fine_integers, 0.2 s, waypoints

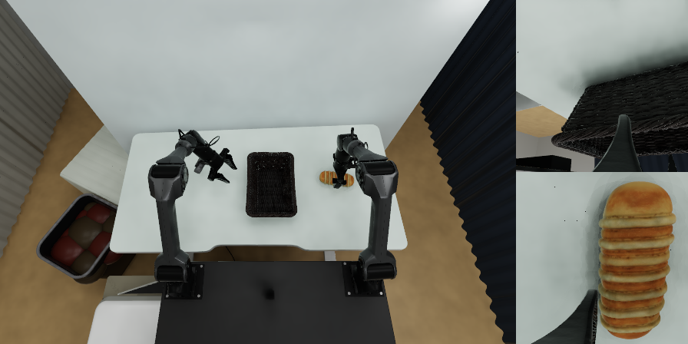R 414 -287 65, -8 -1 -100, -98 16 8, 99. L 395 161 126, -21 -55 -81, 92 -39 3, 60. Camera -145 36 1144, 47 1 -88, -1 -100 -1
41434,-28731,6544,19829,-23399,-662,9927,39499,16142,12631,22459,14654,-7057,5984

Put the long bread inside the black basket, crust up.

42044,-29438,6969,20861,-22615,579,9980,39383,16112,13472,23218,13604,-6479,5970
